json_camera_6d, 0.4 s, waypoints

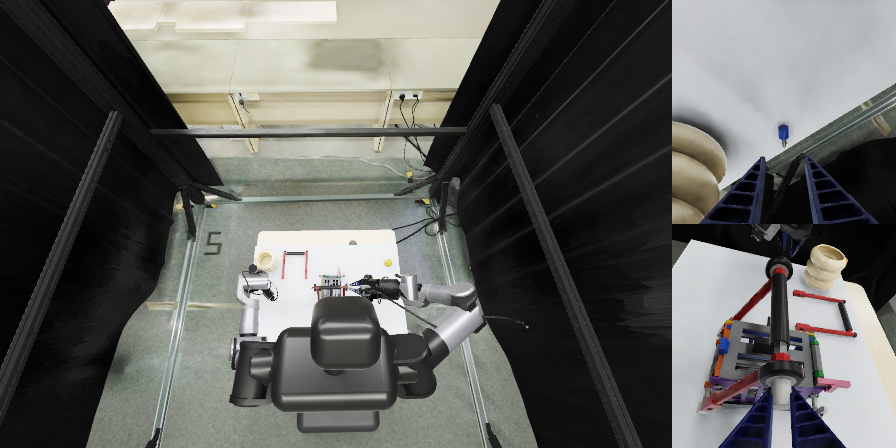R 67 295 1255, -87 9 48, -2 -99 15, 15. L -415 301 1387, -21 25 94, -65 69 -33, 33. Camera 1440, 1 -42 -91
{"right": {"position": [0.067, 0.295, 1.255], "rotation": [-0.489, -0.122, -0.864, -0.019, -0.988, 0.150], "gripper": 0.015}, "left": {"position": [-0.415, 0.301, 1.387], "rotation": [0.734, 0.679, -0.023, -0.647, 0.689, -0.326], "gripper": 0.033}}

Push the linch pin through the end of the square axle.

{"right": {"position": [0.067, 0.295, 1.255], "rotation": [-0.489, -0.121, -0.864, -0.018, -0.989, 0.148], "gripper": 0.000}, "left": {"position": [-0.423, 0.310, 1.425], "rotation": [0.733, 0.680, -0.022, -0.648, 0.689, -0.325], "gripper": 0.032}}
